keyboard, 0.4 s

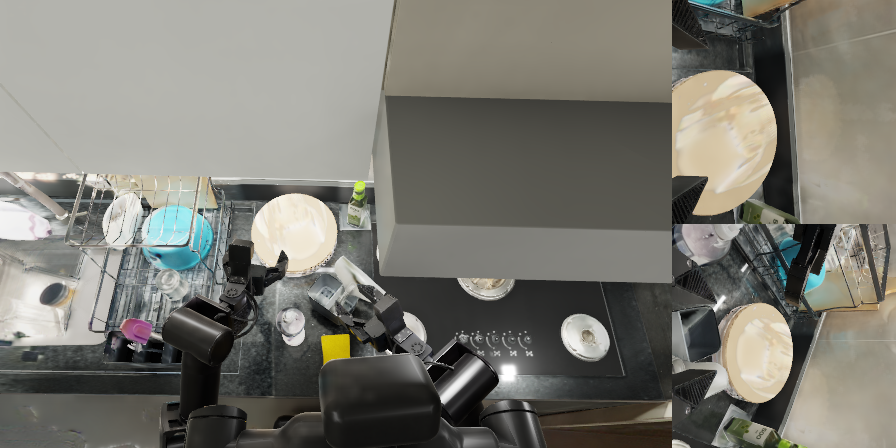R 44 1034 300, -53 52 67, 79 2 61, 60. L -175 1069 438, 11 59 80, 99 0 -14, 103. Camera 1279, 1 90 43, 100 -1 0

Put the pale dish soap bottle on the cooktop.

R> a41 r5 s35 i1 q11 x1
